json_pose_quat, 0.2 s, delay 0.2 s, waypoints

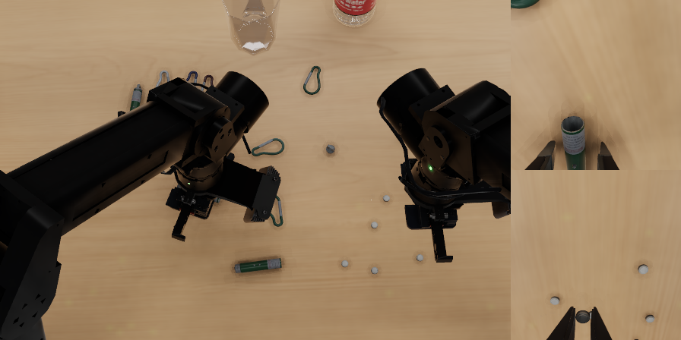R 239 -169 63, 0 0 -100, -100 0 0, 8. L 285 112 14, 3 9 -100, -94 34 0, 25. Camera 0 2 864, 35 4 -94, -2 -100 -5
{"right": {"position": [0.239, -0.169, 0.063], "rotation": [0.001, 0.708, -0.706, 0.001], "gripper": 0.008}, "left": {"position": [0.285, 0.112, 0.014], "rotation": [0.039, -0.572, 0.819, 0.025], "gripper": 0.025}}

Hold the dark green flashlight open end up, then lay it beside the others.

{"right": {"position": [0.239, -0.169, 0.062], "rotation": [0.002, 0.705, -0.709, 0.001], "gripper": 0.000}, "left": {"position": [0.286, 0.112, 0.014], "rotation": [0.038, -0.575, 0.817, 0.028], "gripper": 0.000}}
